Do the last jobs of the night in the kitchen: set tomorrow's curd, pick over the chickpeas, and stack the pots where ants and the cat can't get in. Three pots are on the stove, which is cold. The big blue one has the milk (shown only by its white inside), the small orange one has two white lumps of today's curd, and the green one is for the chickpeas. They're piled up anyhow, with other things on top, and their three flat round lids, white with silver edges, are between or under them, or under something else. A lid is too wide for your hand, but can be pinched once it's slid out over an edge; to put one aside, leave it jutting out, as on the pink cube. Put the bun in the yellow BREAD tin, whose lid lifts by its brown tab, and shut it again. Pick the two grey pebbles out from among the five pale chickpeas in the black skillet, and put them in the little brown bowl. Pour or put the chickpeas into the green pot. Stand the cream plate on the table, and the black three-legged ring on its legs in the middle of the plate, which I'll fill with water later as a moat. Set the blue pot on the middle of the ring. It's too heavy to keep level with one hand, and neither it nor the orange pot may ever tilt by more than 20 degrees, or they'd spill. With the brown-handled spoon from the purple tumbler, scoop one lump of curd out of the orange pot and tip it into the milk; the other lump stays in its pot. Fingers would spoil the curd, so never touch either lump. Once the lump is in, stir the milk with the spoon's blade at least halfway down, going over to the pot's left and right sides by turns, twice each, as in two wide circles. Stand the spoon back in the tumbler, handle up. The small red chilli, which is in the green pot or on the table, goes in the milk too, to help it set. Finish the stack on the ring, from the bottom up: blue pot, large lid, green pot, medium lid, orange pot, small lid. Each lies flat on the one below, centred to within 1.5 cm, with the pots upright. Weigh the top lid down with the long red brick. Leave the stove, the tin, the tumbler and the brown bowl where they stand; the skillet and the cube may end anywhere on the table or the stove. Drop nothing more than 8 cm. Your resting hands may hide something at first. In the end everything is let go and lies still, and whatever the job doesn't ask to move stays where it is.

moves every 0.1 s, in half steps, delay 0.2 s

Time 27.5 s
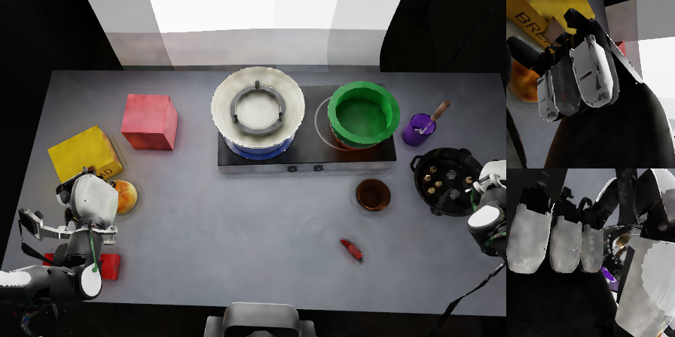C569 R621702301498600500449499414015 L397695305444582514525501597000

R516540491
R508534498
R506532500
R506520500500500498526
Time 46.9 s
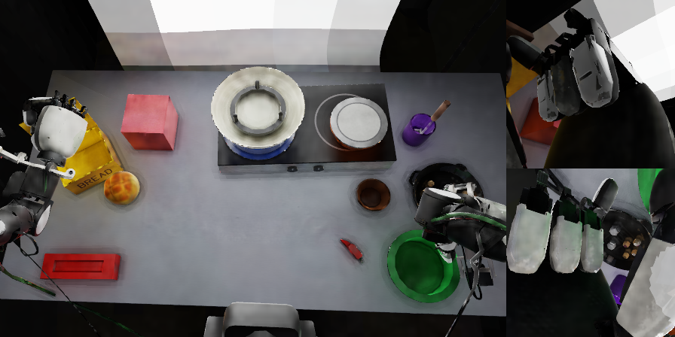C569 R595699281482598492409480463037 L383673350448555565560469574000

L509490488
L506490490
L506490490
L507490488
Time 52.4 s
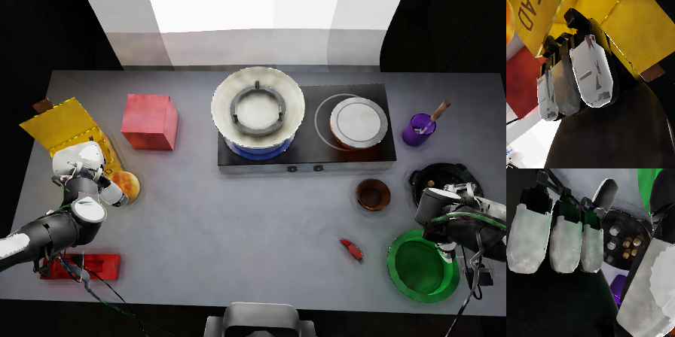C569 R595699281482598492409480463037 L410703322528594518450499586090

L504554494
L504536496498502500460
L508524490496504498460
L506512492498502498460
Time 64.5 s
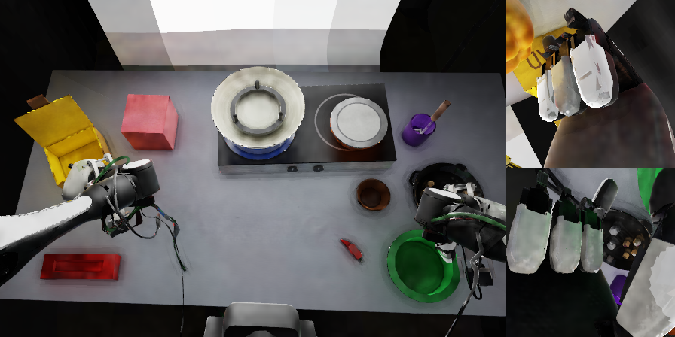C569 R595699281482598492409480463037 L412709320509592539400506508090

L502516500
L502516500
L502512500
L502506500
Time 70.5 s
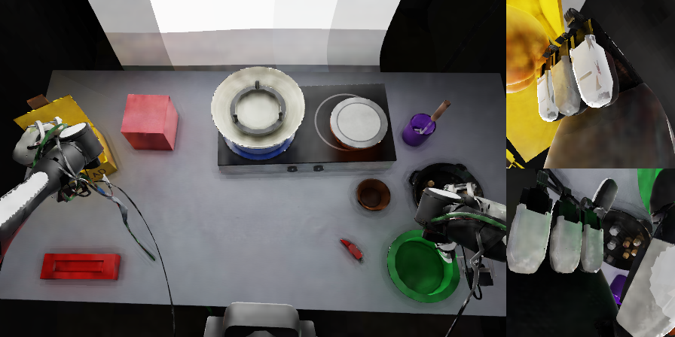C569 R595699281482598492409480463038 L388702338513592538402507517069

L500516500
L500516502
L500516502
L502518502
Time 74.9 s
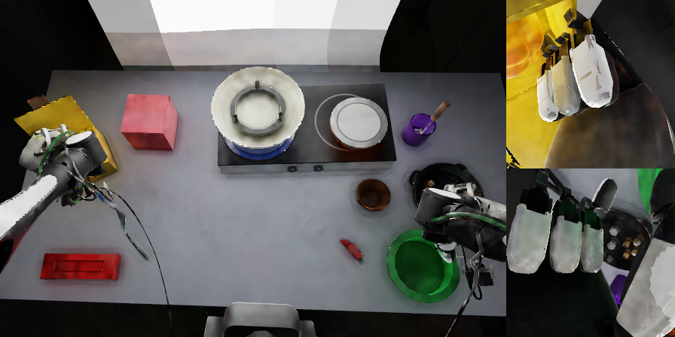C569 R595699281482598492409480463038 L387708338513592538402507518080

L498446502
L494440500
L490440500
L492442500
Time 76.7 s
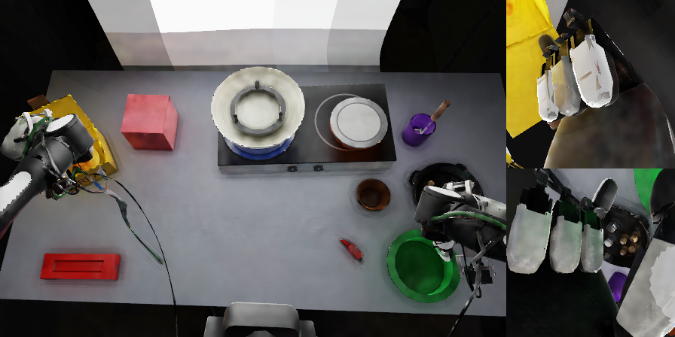C569 R592697285478597493412477458038 L389688336514592537402507520080

R470440580523480513500 L509398470504502500494
R477454567520482509500 L507416476504504500495
R483462559518482505500 L507426480502504500500
R488476541512490503500 L505452488
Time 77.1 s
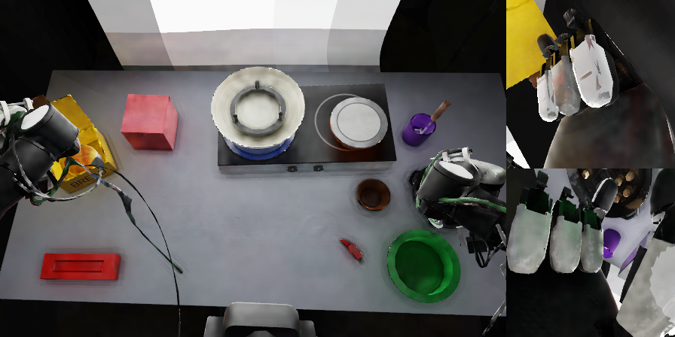C569 R586685300471596501422477441038 L391669330514592535403506523075

R486478545514488503500 L496460508504512500467
R483476557518484503500 L489458521500524502467
R483474563522482505500 L485456531502524502478
R479474563520480503496 L482472539502524502462
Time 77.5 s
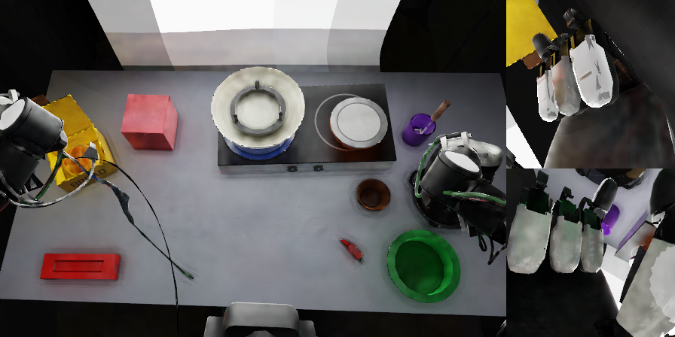C569 R583681307468595506428480434038 L391661329516593533405505531056

R479474565520480503500 L474486547502526502468
R479476561520480503500 L474494545502522502480
R475476559520480501500 L474500551502524502484
R471476563520478501500 L473504559500528502490
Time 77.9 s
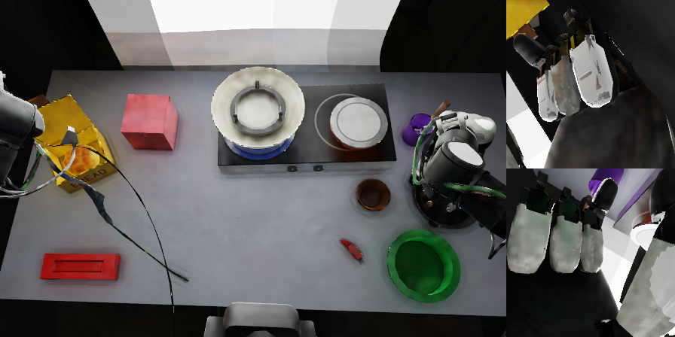C569 R580676320465592515438489422038 L387656337519593530412503548014

R473478557518480501500 L475506557502524502500
R470480551516480501500 L473514559502520502500
R470478547516480501500 L471522561500520502500
R468478550516478501500 L469526566500520502500
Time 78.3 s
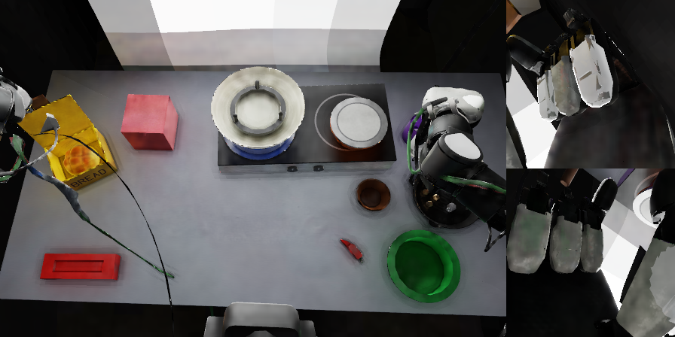C569 R575672331462590521450499414038 L382657347523594527422501562000

R480486533510486502500 L480516545500512502500
R474484535510484502500 L482522545500506502500
R466478544514478499500 L478534551500506502500
R464478544516478499500 L480536551500508502500
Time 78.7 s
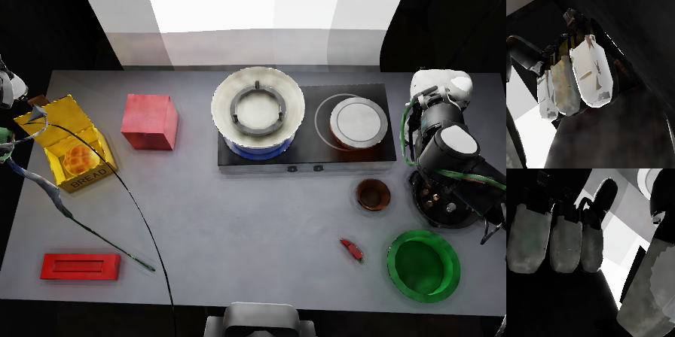C569 R570668339459588524461507408038 L377661357524594524429500570000

R454480542516474501500 L482536545
R450478544516470499500 L484538545500504500500
R462484534512476497500 L492528534
R455484530510476498495 L503534522
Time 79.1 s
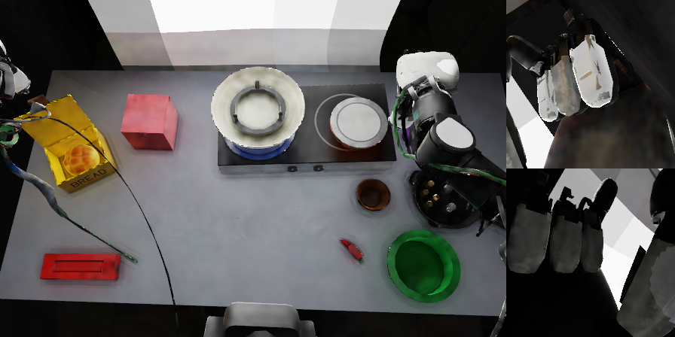C569 R561664348454585526479518404038 L371669366524595521433500574000

R446482533512470497495 L505550512
R459486524510476498500 L504540506
R453488520510474496500 L511518481494496496500
R443486523510468496500 L522504461491490488500
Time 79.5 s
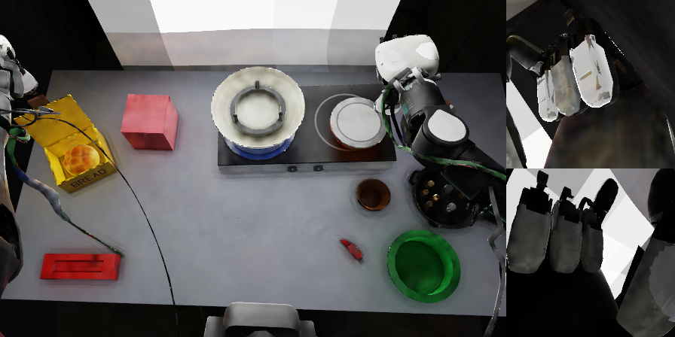C569 R552661353451584524497526403034 L371676369524595521433500574000

R437488521510462494500 L523496441487488487500
R429492515510458494500 L523492433485486485500
R430496507508458490500 L525490433483486487500
R436502503507460486500 L527490435483486487500
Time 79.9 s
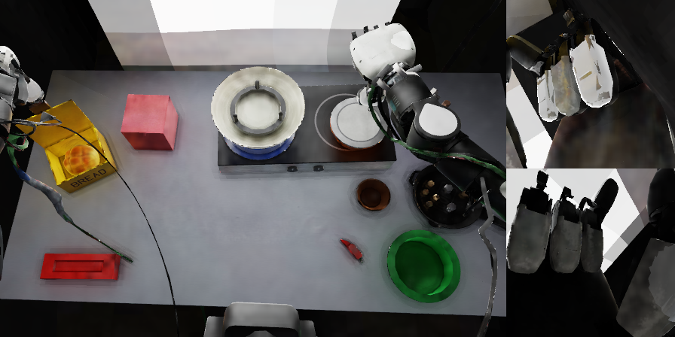C569 R541658357448584518519532407034 L376676360531594517428512568000

R440506497503460488500 L527496435478488495500
R444510495503460484500 L527502437474490503500
R447514489501460484500 L531510440471494513500
R449518482499460486500 L533516446467498520500
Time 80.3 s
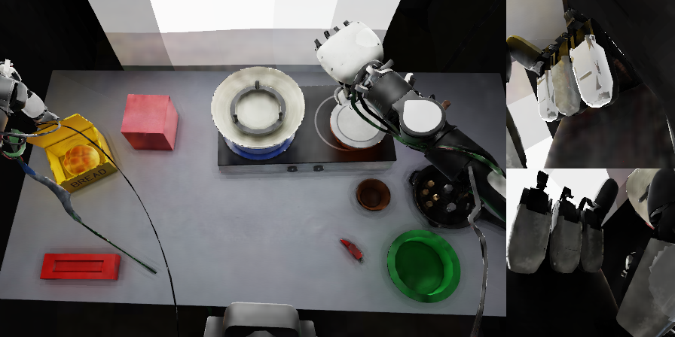C569 R530659357452587508543531415034 L381675348534594508423523560000

R451524474493462488500 L536524448471502517500
R459528474493464484500 L538532450477502515500
R471532475495464478500 L532540450484502509500
R475534473493466478500 L526546453492502504500
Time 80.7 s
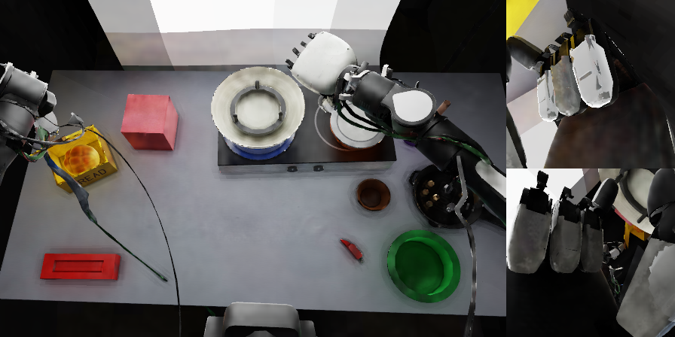C569 R521663352463593494570523432034 L387679336523597488419525553000

R485530475493470480500 L518548459
R489524479493476484500 L510546463
R495514488496488492500 L507546474
R498504498 L507546478
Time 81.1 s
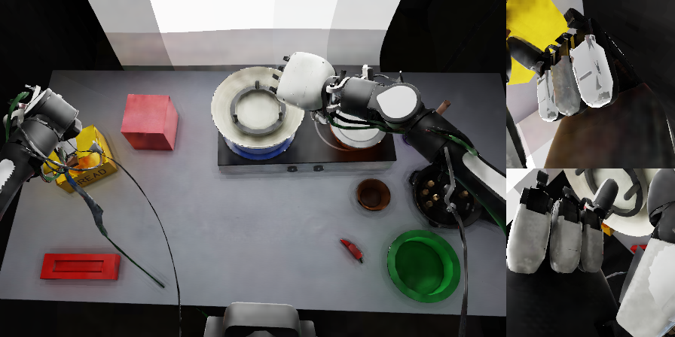C569 R517669347478596482585510447034 L392688329521597486419525552000

L507546480
L507544482
L505530488
L506514496
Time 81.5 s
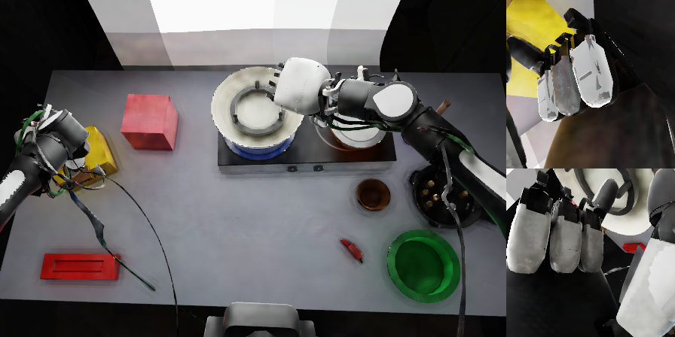C569 R517670346479596482586508449034 L392697325520597486418525552000

L506508498
L506496498
L506488498
L506482498
L502486500
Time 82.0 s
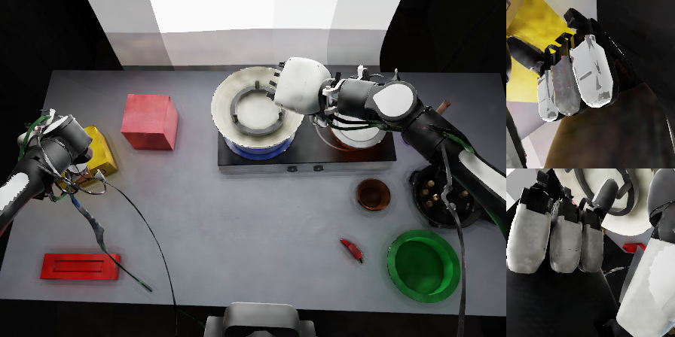C569 R517670347479596482585508449034 L393697325520597485419525552000

L498488500
L498486500
L500484500
L500484500
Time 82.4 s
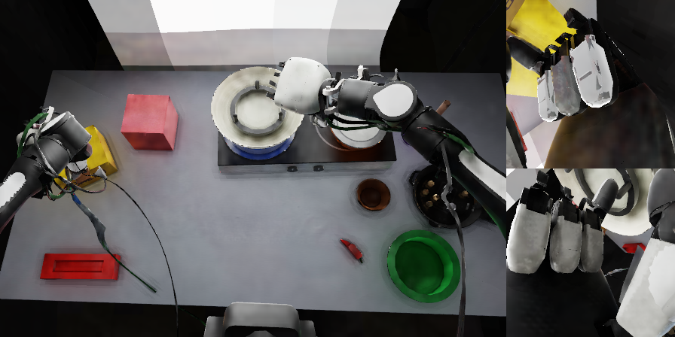C569 R517670347479596482585508449034 L394694325521597485419526552000

L498484500
L498490500
hold
hold
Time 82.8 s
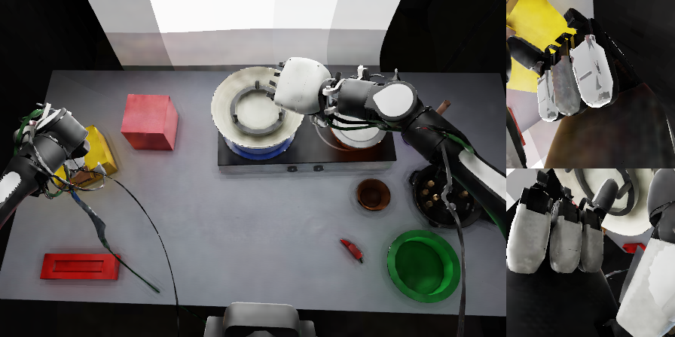C569 R517670347479596482585508449034 L394691325521597485419526552000

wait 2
R480480501
R458460500
R454474502
R464500500504494498500
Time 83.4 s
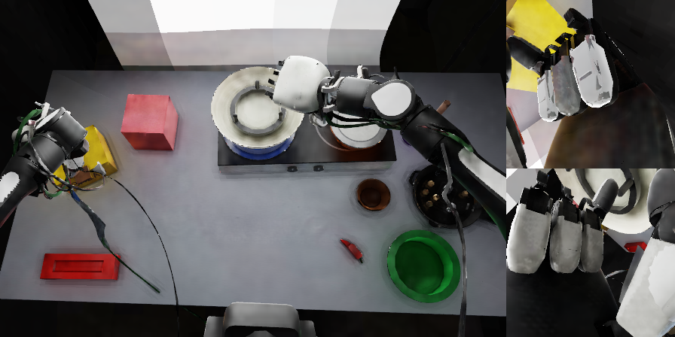C569 R515666347478596480584508447034 L394691325521597485419526552000

R478516495
R484516497
R486512499
R488512501
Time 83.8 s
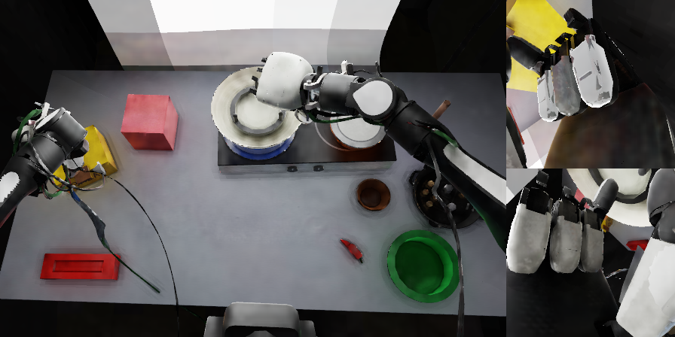C569 R509666347480596481586508449034 L394691325521597485419526552000

R488512499
R490512498
R494508500
R498504500
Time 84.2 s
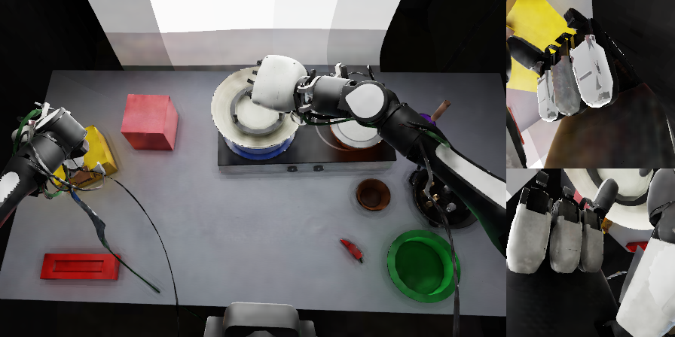C569 R507668347480596481586508449034 L394691325521597485419526552000

hold
hold
R500518500500500500488
R498534502500500500488
R498542498498500500488
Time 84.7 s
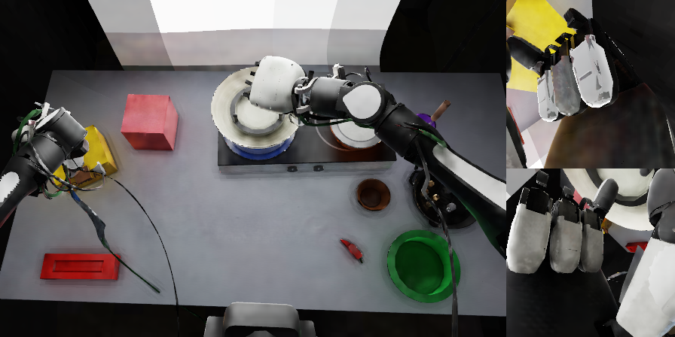C569 R506669347480596482586509450031 L394691325521597485419526552000

R496538496498500502494
R498532496498502502493
R500532498496502500495
R500520500498500500483
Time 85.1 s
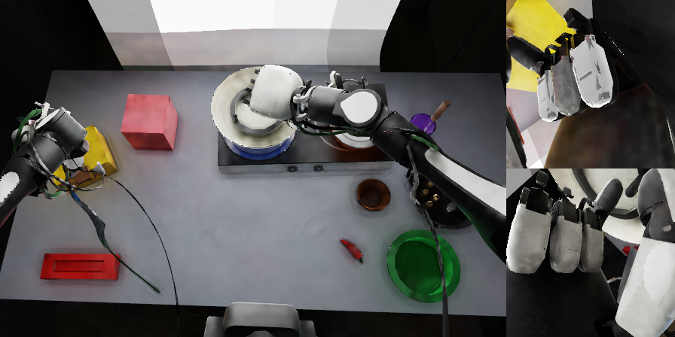C569 R506676347480596482586509450018 L394691325521597485419526552000

R498508498500500500485
R498502498500500500495
R500500500500500500495
R500500498500500500495
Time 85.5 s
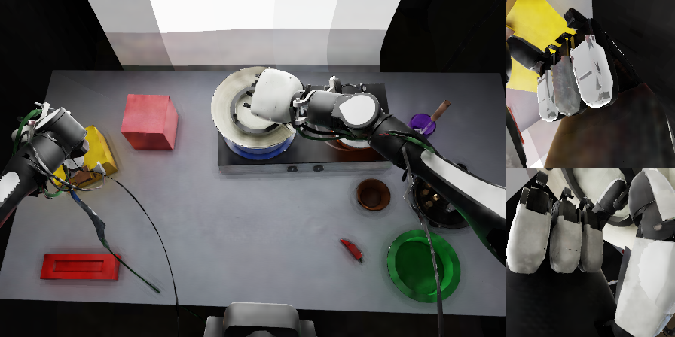C569 R506679347480596482586508449008 L394691325521597485419526552000

R500478498
R500456498
R498440502
R502436506
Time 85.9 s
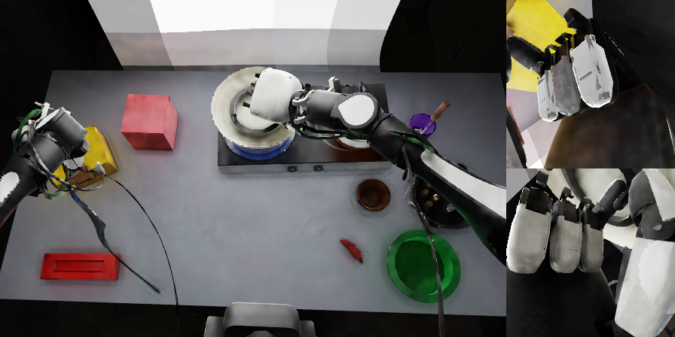C569 R505676346480596480586508449008 L394691325521597485419526552000

R504460506
R504484504
hold
hold
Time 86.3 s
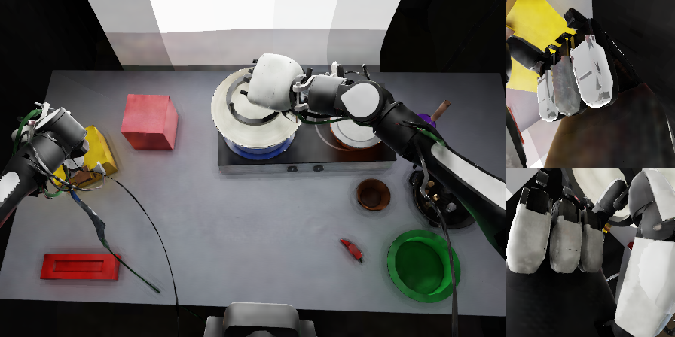C569 R505667347479596482586509449008 L394691325521597485419526552000

hold
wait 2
R504494494490504504495 L526494507502492494514
R509488488482508509495 L553488513502484490507
R513480485478508509495 L571484521501480486510
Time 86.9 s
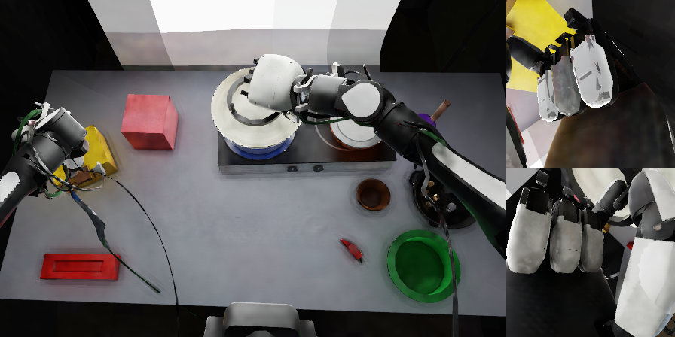C569 R505668346478595479585508448008 L394690325521597485418526551000

R517476489479510511495 L581486524503480482509
R518478493480510509495 L573486520503482484507
R518482491478510509495 L569486519501482486513
R515480489479510511495 L571484519501480486512
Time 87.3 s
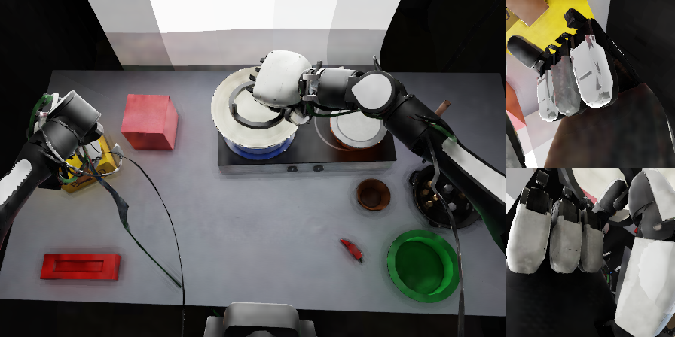C569 R507664342470589465581505442008 L408687328533594491415534540005

R515480489479510511495 L569484519501482486510
R515480487479510511495 L571484521501482484514
R515480487477510511495 L573484520501480484512
R515480489479510511495 L569484519501482486510
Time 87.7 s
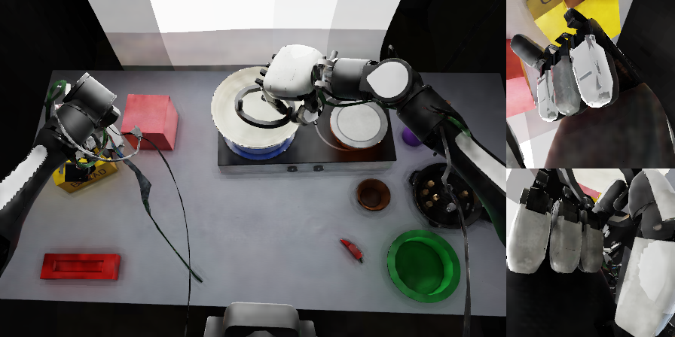C569 R510662339463581455578501437008 L419685331542591497414541530014

R515480489479510511495 L571484519501482486513
R515480487477512511495 L573482520501480484512
R513482487478510509495 L571484519501482486509
R515482487478510509495 L571484519503484486507
